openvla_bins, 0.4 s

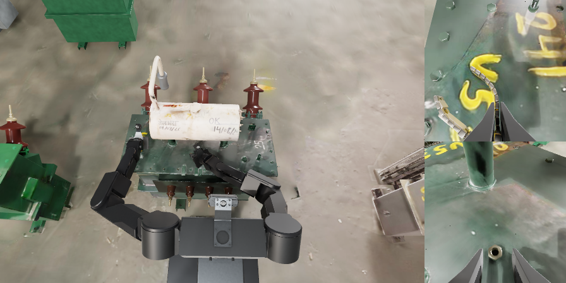R -110 70 1361, -65 -26 72, 69 -60 41, 30. L -399 -6 1375, -4 -17 98, 100 2 4, 6. Camera 1251, 2 -47 -88

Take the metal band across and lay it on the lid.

128 128 128 128 128 128 77 128 130 131 128 128 128 0
